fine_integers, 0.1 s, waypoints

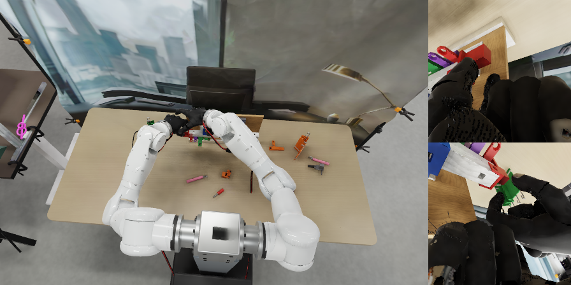R 511 177 283, -33 62 -71, -94 -28 19, 92, tips -73 -87 202, -63 -212 199, -21 -125 110, -6 -125 109, 8 -117 98. L 521 191 224, 0 -48 -88, 100 7 -4, 22, tips -12 128 204, -3 156 196, -19 123 108, -9 124 93, 8 116 92. Camera -135 20 1262, 50 2 -86, 7 -100 2
51081,17714,28296,-20652,16654,10114,9218,-7256,-8707,20196,-6350,-21220,19879,-2088,-12478,11036,-578,-12503,10934,817,-11732,9825,52081,19066,22350,18742,20280,-5191,2223,-1248,12816,20424,-270,15644,19628,-1925,12305,10806,-905,12403,9350,756,11563,9240

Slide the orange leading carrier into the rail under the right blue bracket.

47581,11870,28421,-20408,15097,8256,8191,-6374,-9368,20561,-5424,-20506,20200,-2089,-12479,11035,-581,-12504,10929,810,-11736,9814,52089,19382,22803,18771,20253,-5143,2507,-1198,12860,20405,-245,15590,19597,-1926,12306,10805,-906,12404,9349,752,11566,9235
